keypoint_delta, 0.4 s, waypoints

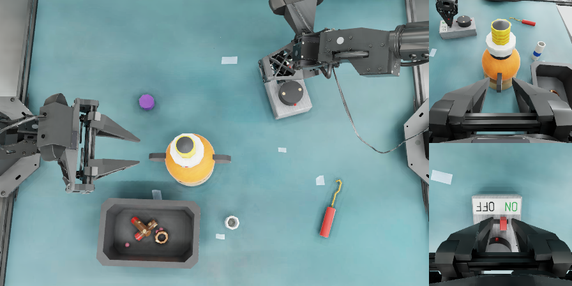R 167 730 314, -10 96 26, 96 2 27, 27. L -134 639 119, 89 45 1, 3 -4 -100, 33. Camera 781, 2 98 20, 100 -2 0

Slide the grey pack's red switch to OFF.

R501511501512503499503501496 L501499500501499494501499503
